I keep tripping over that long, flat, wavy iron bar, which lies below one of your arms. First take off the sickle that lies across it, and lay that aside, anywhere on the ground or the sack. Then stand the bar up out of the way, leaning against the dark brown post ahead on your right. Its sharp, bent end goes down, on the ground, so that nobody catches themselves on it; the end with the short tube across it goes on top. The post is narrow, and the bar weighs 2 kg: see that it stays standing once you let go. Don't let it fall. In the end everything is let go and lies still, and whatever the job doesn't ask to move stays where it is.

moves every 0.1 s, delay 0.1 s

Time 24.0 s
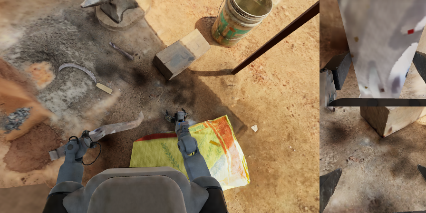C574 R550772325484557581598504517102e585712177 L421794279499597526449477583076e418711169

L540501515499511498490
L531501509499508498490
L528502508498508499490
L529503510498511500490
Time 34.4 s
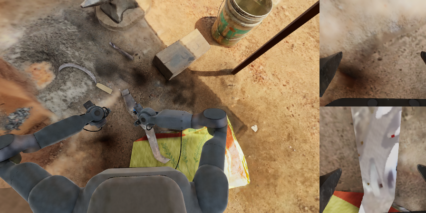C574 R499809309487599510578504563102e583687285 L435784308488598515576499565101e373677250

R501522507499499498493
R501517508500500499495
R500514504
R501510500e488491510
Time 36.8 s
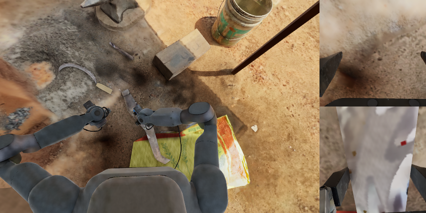C574 R502822309489599509578503563075e574683291 L435784308488598515576499565101e373677250

R501460513507502505490
R509452521509505506490
R519451523510508507490
R523460521509508505490
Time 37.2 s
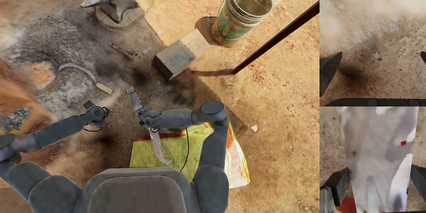C574 R510808313485597520582501557075e586677289 L435784308488598515576499565101e373677250

R521468519507507504490
R517471518506506505490
R508477516505504504490
R511478518506505503490
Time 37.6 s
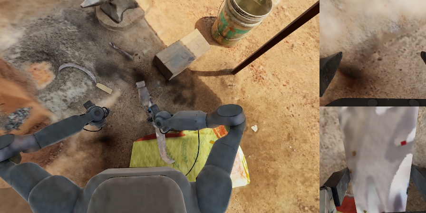C574 R521801316485595527587500549075e599671284 L435784308488598515576499565101e373677250

R517476519506506503490
R524474520507508503490
R515478520506505502490e520495485
R513478518506505502490e519495484
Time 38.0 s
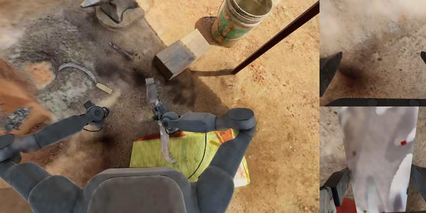C574 R532796320487594533591498541075e608667279 L435784308488598515576499565101e373677250

R515476516506506504490
R523474516507507503490
R516479517506505502490
R514476518507505502490
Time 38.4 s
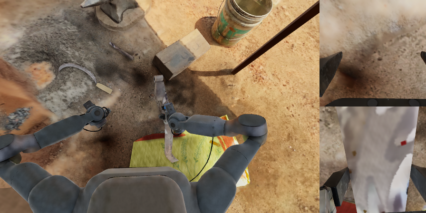C574 R542792321489592538594498533075e616664271 L435784308488598515576499565101e373677250

R517473517508506503490
R525471518508507502490
R518476518507505501490e515494481
R515476518507504502490e514495480
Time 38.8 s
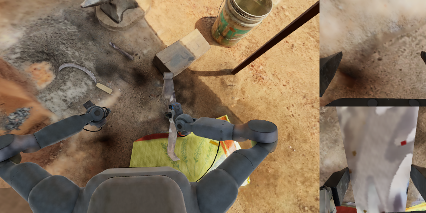C574 R553786323492589544597496525075e622661264 L435784308488598515576499565101e373677250

R517474517508505503490
R525472517509507502490
R518477517507505501490
R516476518507505501490
